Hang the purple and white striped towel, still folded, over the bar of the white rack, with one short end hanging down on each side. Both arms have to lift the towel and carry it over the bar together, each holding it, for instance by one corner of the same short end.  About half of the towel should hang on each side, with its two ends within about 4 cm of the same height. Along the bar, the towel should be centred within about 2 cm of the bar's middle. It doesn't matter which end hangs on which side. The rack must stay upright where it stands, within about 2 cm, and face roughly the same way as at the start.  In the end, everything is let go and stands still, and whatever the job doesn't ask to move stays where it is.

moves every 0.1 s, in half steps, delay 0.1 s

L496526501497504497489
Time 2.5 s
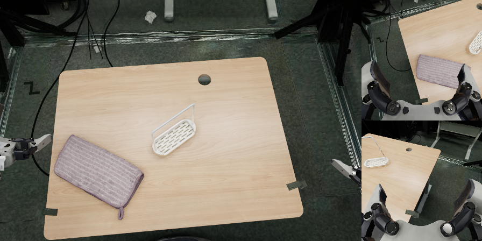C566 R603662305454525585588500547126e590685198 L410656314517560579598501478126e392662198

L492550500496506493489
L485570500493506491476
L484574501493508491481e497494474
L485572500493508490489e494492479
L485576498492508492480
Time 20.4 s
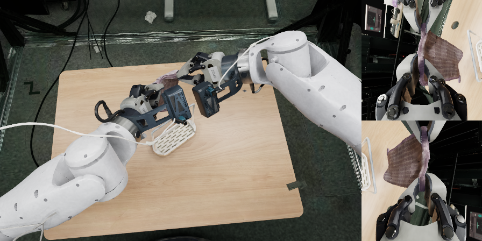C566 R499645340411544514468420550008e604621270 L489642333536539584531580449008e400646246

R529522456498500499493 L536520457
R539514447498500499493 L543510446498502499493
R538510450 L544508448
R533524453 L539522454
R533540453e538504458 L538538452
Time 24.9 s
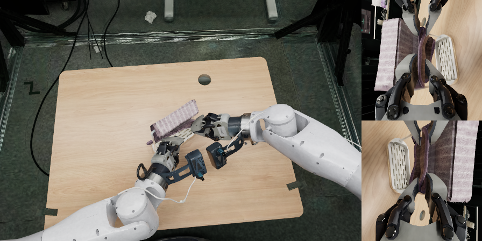C566 R508694327410541514469417547016e611639260 L499691320537537585529583452016e404661233

R509498504500502500515 L498500494501498502515
R526490495502502499518 L505494474498500501518
R542482488502502499512 L510486456498500501512
R556460492500502500516 L503464445498502501516
R558440500500502500510 L494448441498502499510
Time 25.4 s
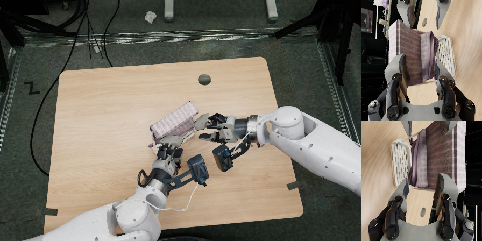C566 R513692324410541514470417547048e615637257 L500687314536536586529583453048e404662232

R552434508504502499512 L490442449499500498512
R546440508504502499508 L492448457498500501508
R526466505502502499505 L495472476498500501505
R510486507 L498490492
R503498503 L496502499
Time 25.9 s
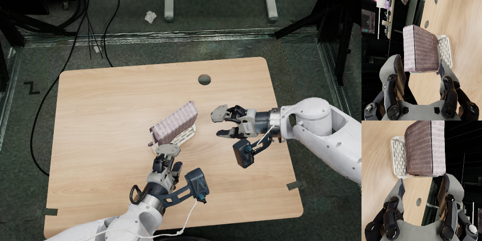C566 R523680324410542515469417547063e621632251 L499677305537537585529583452062e400660230

R504498505
R504498505
R504498505
R503498503
R503498503
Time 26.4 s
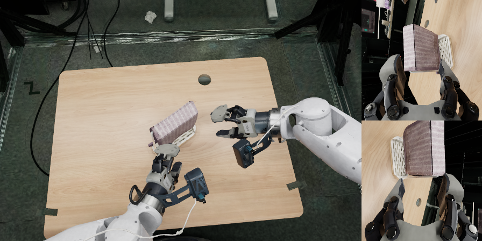C566 R523680324410542515469417547063e621632251 L498677305536537586529583452062e400660230

hold
hold
hold
hold
hold
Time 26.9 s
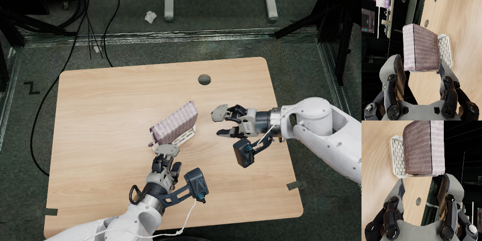C566 R523680325410542515470417547063e621632251 L498677305536537586529583452062e400660230

hold
hold
hold
hold
hold
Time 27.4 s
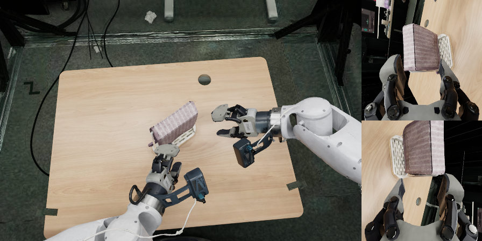C566 R523680325410542515470417547063e621632251 L498677304536537585529583452062e400660230

hold
hold
hold
hold
hold
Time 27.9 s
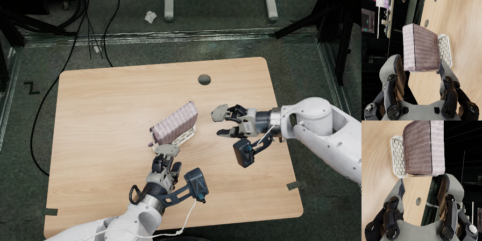C566 R523680325410542515470417547063e621632251 L498677304536537585529583452062e400660230

done
